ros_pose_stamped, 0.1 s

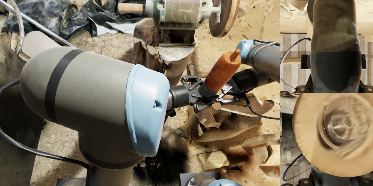R 349 -261 365, -24 95 -22, -97 -24 0, 54. L 350 -271 400, 24 -96 -14, 97 24 0, 60. Camera 79 4 942, 44 -2 -90, -4 -100 1
right_pose: {position: {x: 0.3489, y: -0.2610, z: 0.3649}, orientation: {x: -0.615, y: 0.481, z: 0.492, w: 0.385}}
right_gripper: {position: 0.0535}
left_pose: {position: {x: 0.3497, y: -0.2713, z: 0.3995}, orientation: {x: 0.466, y: 0.594, z: -0.403, w: 0.517}}
left_gripper: {position: 0.0600}

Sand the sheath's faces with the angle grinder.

right_pose: {position: {x: 0.3488, y: -0.2611, z: 0.3647}, orientation: {x: -0.616, y: 0.480, z: 0.492, w: 0.385}}
right_gripper: {position: 0.0136}
left_pose: {position: {x: 0.3501, y: -0.2712, z: 0.4000}, orientation: {x: 0.467, y: 0.594, z: -0.403, w: 0.517}}
left_gripper: {position: 0.0191}
